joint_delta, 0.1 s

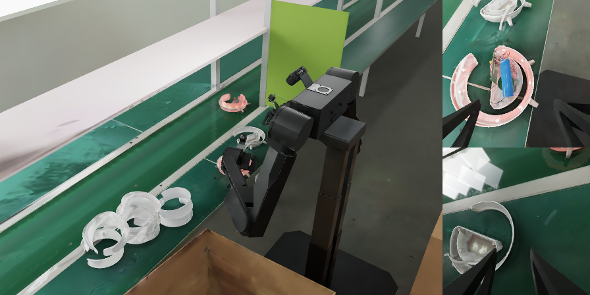R joints 4 19 -17 -105 -39 5 64, 397 -332 70, 70 21 -69, -1 -95 -30, 43. L joints 8 -21 -29 110 34 -38 -66, 303 27 72, 21 -65 -73, -96 -29 -1, 99. Camera -551 1337 1223, 49 -66 -56, -81 -59 0

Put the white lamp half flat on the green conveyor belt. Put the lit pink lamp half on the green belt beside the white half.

R476494528557521512461499 L511531483443451491538500
